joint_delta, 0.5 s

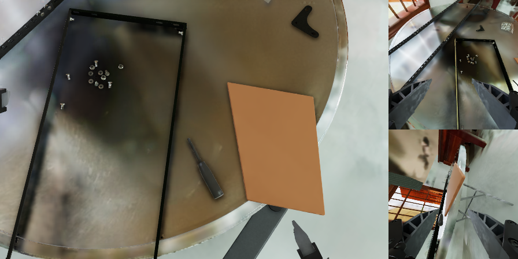R joints -117 -44 32 -76 138 -35 67, 189 -236 3, 97 20 -14, -8 -29 -96, 56. L joints 69 -16 -60 -110 -91 52 20, 460 297 217, 54 -16 -82, -26 -97 1, 83. Camera 91 -14 874, 36 -5 -93, -14 -99 0

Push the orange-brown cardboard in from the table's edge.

R525662435391382413322501
